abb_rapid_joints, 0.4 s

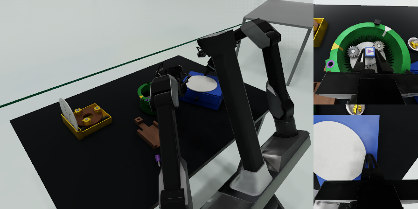R joints -7 90 -80 28 14 -24, 424 -337 109, 41 14 -90, 37 -93 3, 0. L joints -53 129 -102 -18 54 -7, 488 -23 90, 85 4 -52, 3 -100 -2, 24. Camera -218 593 694, 61 -53 -59, -66 -75 0
T_ROB_R: MoveAbsJ [-7.2,89.7,-80.1,28.3,13.5,-24.5], vmax, fine, tool0;
T_ROB_R: g_MoveTo 0.0;
T_ROB_L: MoveAbsJ [-52.9,128.8,-102.4,-18.5,53.7,-7.0], vmax, fine, tool0;
T_ROB_L: g_MoveTo 24.1;

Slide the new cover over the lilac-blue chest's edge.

T_ROB_R: MoveAbsJ [-4.2,88.7,-78.0,28.2,11.6,-22.7], vmax, fine, tool0;
T_ROB_L: MoveAbsJ [-54.1,132.7,-111.5,-11.2,60.7,-12.3], vmax, fine, tool0;
T_ROB_L: g_MoveTo 0.0;
